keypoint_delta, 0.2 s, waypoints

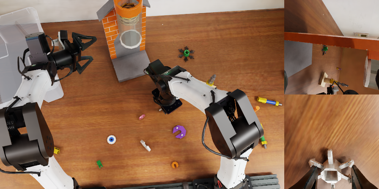R 94 874 297, 1 100 1, 57 0 -82, 38. L -177 721 456, 76 33 55, 27 -94 19, 99. Camera 893, 0 93 37, 100 0 0

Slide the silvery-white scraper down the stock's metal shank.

R495501502491499509504499487 L500500500500500500500500500
